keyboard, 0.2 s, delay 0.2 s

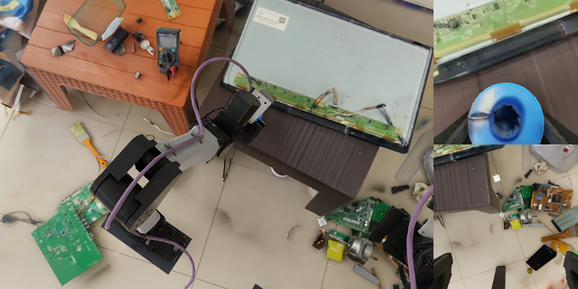R 348 745 29, 25 89 37, 82 1 -57, 90. L 88 995 332, 42 79 46, 73 1 -68, 47. Camera 1021, 0 97 25, 100 0 0

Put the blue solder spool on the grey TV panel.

L> f1 x6
